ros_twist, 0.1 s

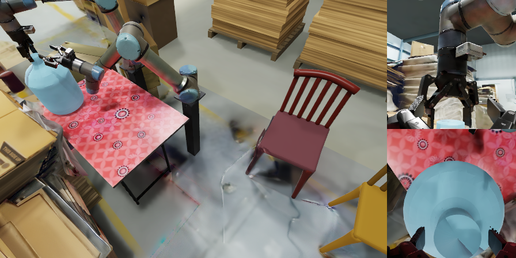R 583 -346 385, 1 0 -100, 59 81 0, 87. L 536 -252 436, 37 -85 37, -92 -39 2, 87. Camera 836 1053 1059, -46 -40 -79, -62 78 -4

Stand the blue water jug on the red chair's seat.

right_twist: {linear: {x: -0.069, y: -0.087, z: 0.132}, angular: {x: 0.00, y: -0.01, z: -0.17}}
right_gripper: {position: 0.087}
left_twist: {linear: {x: 0.022, y: -0.063, z: 0.003}, angular: {x: 0.99, y: 0.61, z: 0.24}}
left_gripper: {position: 0.088}
